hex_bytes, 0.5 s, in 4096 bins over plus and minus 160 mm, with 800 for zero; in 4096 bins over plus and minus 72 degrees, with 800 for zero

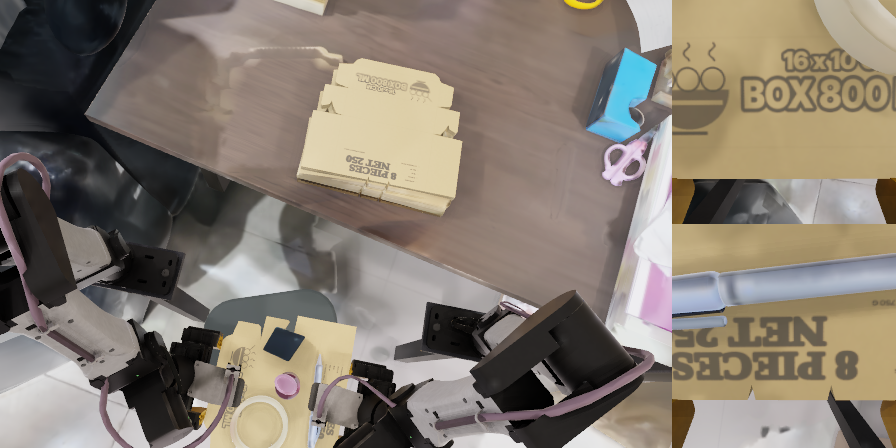R 82 927 -52, -34 94 6, 18 0 98, 94. L -155 919 -5, 34 94 -5, -18 1 -98, 94. Camera 867, 6 96 28, 100 -6 0

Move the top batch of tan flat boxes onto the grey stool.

704733A9C83B80C81900069F879A7E7E47FA800000
